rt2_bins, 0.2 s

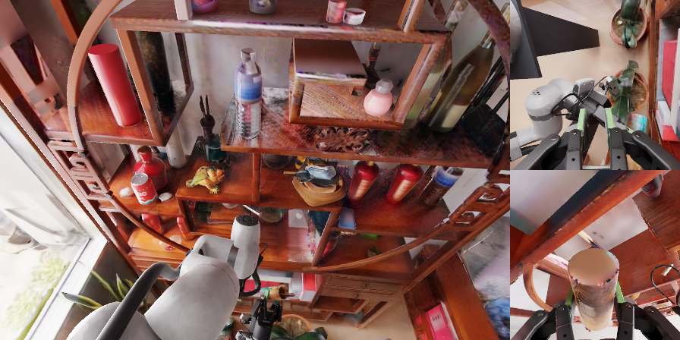R 309 8 16, 87 -25 42, -6 80 60, 50. L 264 133 121, -30 6 -95, 95 -10 -31, 28. Camera -57 65 1099, 69 5 -72, 8 -100 2

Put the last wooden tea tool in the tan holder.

0 141 131 167 117 131 140 226 127 158 123 119 127 141 175
